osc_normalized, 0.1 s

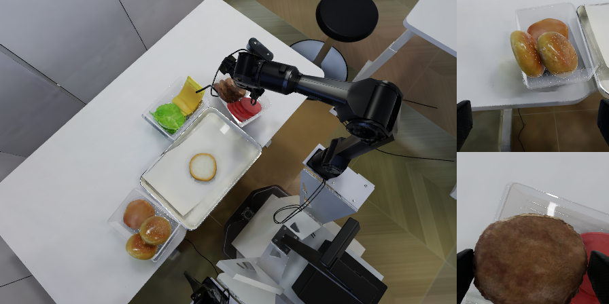R 377 -265 136, 33 -33 -89, -94 -14 -30, 90. L 94 293 156, 80 4 -60, 0 -100 -7, 100. Camera 143 42 745, 16 -17 -97, -73 -68 0

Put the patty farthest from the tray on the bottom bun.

[-0.029, 0.055, 0.009, 0.008, -0.009, 0.101, -0.74, 0.000, 0.000, 0.000, 0.000, 0.000, 0.000, -1.00]
